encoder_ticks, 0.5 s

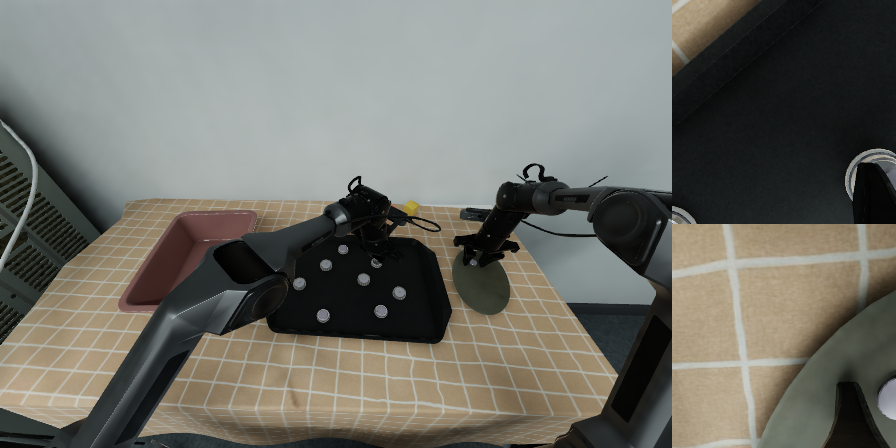R joints -10 120 -81 1 51 0, 405 -363 16, 5 -1 -100, -16 -99 0, 35. L joints -42 143 -129 0 61 0, 408 -104 37, 23 -22 -95, -71 -71 0, 19. Camera -2 13 534, 73 -1 -68, -1 -100 0
1940,3419,1128,2055,2630,2052,35,1569,3680,584,2048,2740,2045,19

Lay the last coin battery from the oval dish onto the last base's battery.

1939,3422,1133,2053,2617,2042,34,1568,3687,582,2048,2748,2044,15
